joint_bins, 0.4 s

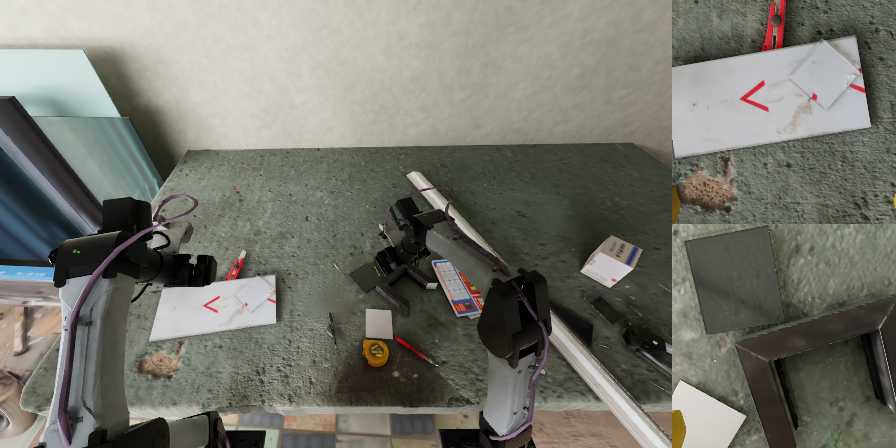R joints 21 115 104 -61 -1 -6, 424 -146 145, 28 12 -95, 46 -89 2, 94. L joints 14 76 98 -82 5 12, 274 362 320, 51 3 -86, 1 -100 -3, 94. Camera -85 30 822, 71 1 -71, 0 -100 -1

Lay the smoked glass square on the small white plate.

134 157 147 131 124 119 255 128 128 128 128 128 128 255
